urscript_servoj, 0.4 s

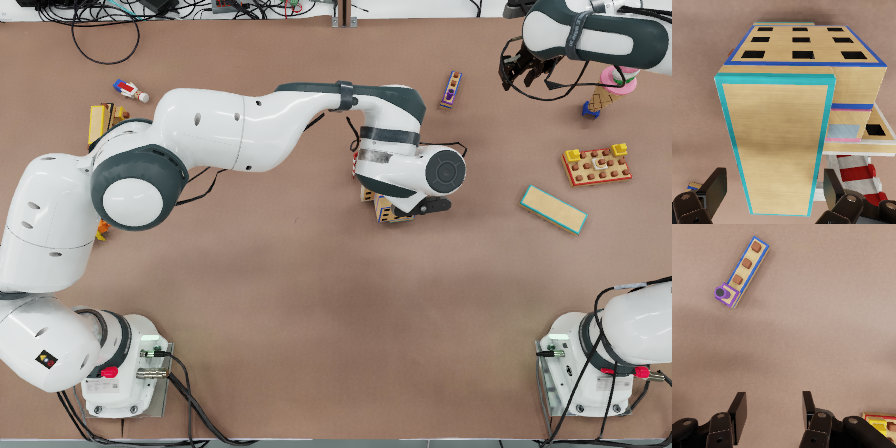R joints 1 11 11 -115 -2 127 1, 577 -397 205, 0 1 -100, 22 -98 -1, 50. L joints -36 52 -45 -80 71 111 72, 400 -125 128, 49 6 -87, -14 99 -1, 82. Camera -89 23 1038, 35 1 -94, 0 -100 -1
servoj([0.0246, 0.1960, 0.1887, -2.0009, -0.0309, 2.2118, 0.0241]) # right
rq_move(112) # right
servoj([-0.6295, 0.9121, -0.7795, -1.4018, 1.2422, 1.9419, 1.2480]) # left
rq_move(21) # left

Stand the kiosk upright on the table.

servoj([0.0250, 0.1887, 0.1897, -1.9946, -0.0291, 2.1981, 0.0243]) # right
rq_move(5) # right
servoj([-0.5998, 0.8435, -0.8273, -1.4508, 1.2053, 1.8967, 1.2367]) # left
rq_move(22) # left
